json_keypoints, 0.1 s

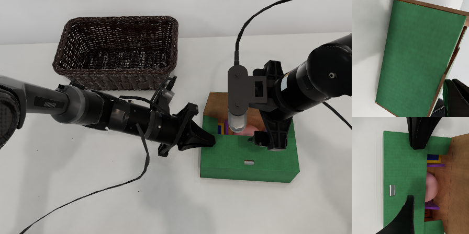R 275 -111 156, 25 23 -94, 97 -7 24, 81. L 269 -31 78, -6 -88 -47, 23 -47 86, 0. Camera 6 11 625, 50 4 -86, -1 -100 -5
{"right": {"points": [245.1, -139.0, 268.9, 226.4, -107.6, 144.0, 323.7, -115.0, 168.0]}, "left": {"points": [276.7, 75.0, 134.1, 271.4, -35.7, 86.9, 266.9, -26.3, 69.7]}}

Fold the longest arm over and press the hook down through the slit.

{"right": {"points": [221.2, -117.0, 252.5, 193.2, -107.0, 125.8, 291.7, -114.6, 143.2]}, "left": {"points": [277.3, 76.0, 133.2, 271.4, -33.1, 82.6, 266.8, -23.2, 65.8]}}
